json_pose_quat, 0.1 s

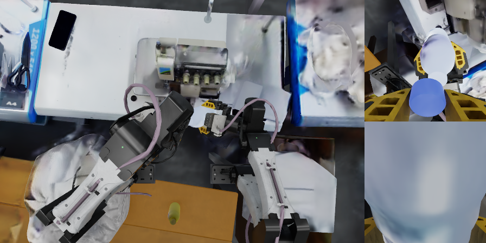R 230 -73 443, 29 87 -40, 94 -18 29, 67. L 188 5 592, 16 -32 -93, 86 -41 29, 29. Camera 161 -9 1166, 7 1 -100, 0 -100 -1
{"right": {"position": [0.230, -0.073, 0.443], "rotation": [0.246, -0.591, -0.592, -0.489], "gripper": 0.067}, "left": {"position": [0.188, 0.005, 0.592], "rotation": [0.182, 0.839, 0.512, -0.013], "gripper": 0.029}}

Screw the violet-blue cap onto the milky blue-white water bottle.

{"right": {"position": [0.231, -0.063, 0.445], "rotation": [0.274, -0.576, -0.602, -0.479], "gripper": 0.026}, "left": {"position": [0.192, -0.003, 0.604], "rotation": [0.193, 0.826, 0.530, 0.001], "gripper": 0.000}}
